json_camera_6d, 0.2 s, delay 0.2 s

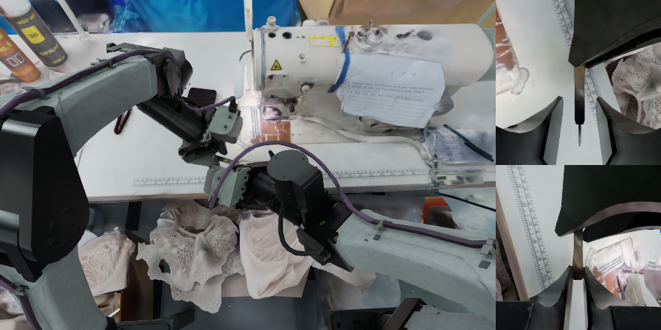R -16 3 553, -70 -36 62, 23 -93 -28, 11. L -59 -15 568, 69 50 52, -30 85 -43, 36. Camera 575, 2 -44 -90
{"right": {"position": [-0.016, 0.003, 0.553], "rotation": [-0.673, 0.053, -0.738, 0.231, -0.933, -0.277], "gripper": 0.011}, "left": {"position": [-0.059, -0.015, 0.568], "rotation": [0.659, -0.148, -0.737, -0.296, 0.851, -0.435], "gripper": 0.036}}

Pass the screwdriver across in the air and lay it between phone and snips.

{"right": {"position": [-0.016, 0.003, 0.554], "rotation": [-0.670, 0.049, -0.740, 0.231, -0.934, -0.271], "gripper": 0.000}, "left": {"position": [-0.060, -0.015, 0.567], "rotation": [0.659, -0.143, -0.738, -0.295, 0.854, -0.429], "gripper": 0.000}}
